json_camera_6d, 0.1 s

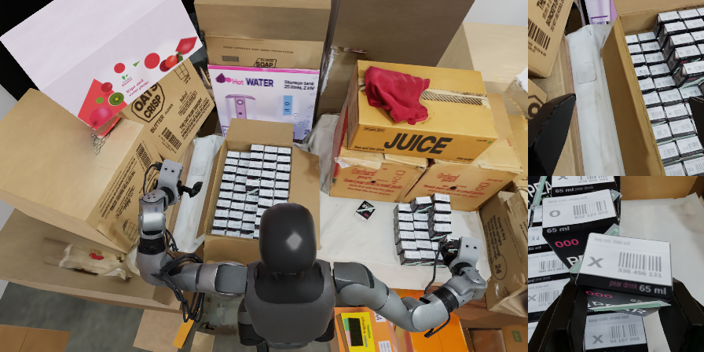R 573 216 974, 20 -41 89, 97 19 -13, 42. L -223 10 924, 31 -38 87, 93 30 -20, 82. Camera 1077, -2 -47 -88
{"right": {"position": [0.573, 0.216, 0.974], "rotation": [0.120, -0.893, -0.434, 0.973, 0.193, -0.129], "gripper": 0.042}, "left": {"position": [-0.223, 0.010, 0.924], "rotation": [0.181, -0.878, -0.443, 0.933, 0.295, -0.204], "gripper": 0.082}}

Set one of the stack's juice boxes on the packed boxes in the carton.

{"right": {"position": [0.553, 0.214, 0.944], "rotation": [0.125, -0.882, -0.455, 0.981, 0.178, -0.075], "gripper": 0.029}, "left": {"position": [-0.223, 0.010, 0.924], "rotation": [0.181, -0.878, -0.443, 0.933, 0.295, -0.204], "gripper": 0.082}}
